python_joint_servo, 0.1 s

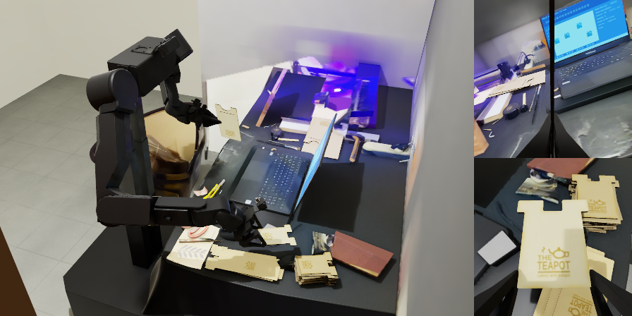R joints -21 35 18 -84 -40 16 49, 522 -273 97, 64 34 -69, 47 -88 0, 70. L joints -52 -46 -29 119 13 51 31, 144 296 124, 100 -3 -2, -3 -94 -34, 2. Camera 803 -1221 1063, -29 77 -56, 93 35 0
right.servo_j([-0.364, 0.615, 0.316, -1.460, -0.697, 0.286, 0.855])
right.gripper.move(0.070)
left.servo_j([-0.907, -0.795, -0.508, 2.071, 0.224, 0.897, 0.545])
left.gripper.move(0.002)

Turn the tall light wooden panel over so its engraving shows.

right.servo_j([-0.258, 0.562, 0.329, -1.695, -0.655, 0.200, 0.917])
right.gripper.move(0.060)
left.servo_j([-0.980, -0.845, -0.403, 2.170, 0.720, 0.606, 0.848])
left.gripper.move(0.000)
